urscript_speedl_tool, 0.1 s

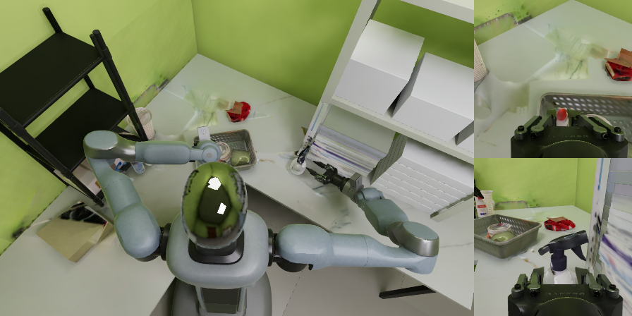R 375 1164 620, -63 34 69, 74 0 67, 49. L -128 1115 719, -15 74 66, 97 0 23, 19. Camera 1287, 2 87 49, 100 -2 0

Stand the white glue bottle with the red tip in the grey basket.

speedl(in_tool([0.000, 0.000, 0.000, 0.00, 0.00, 0.00]), a=5) # right
rq_move(136) # right
speedl(in_tool([-0.084, 0.013, 0.091, -0.02, -0.01, -0.02]), a=5) # left
rq_move(255) # left
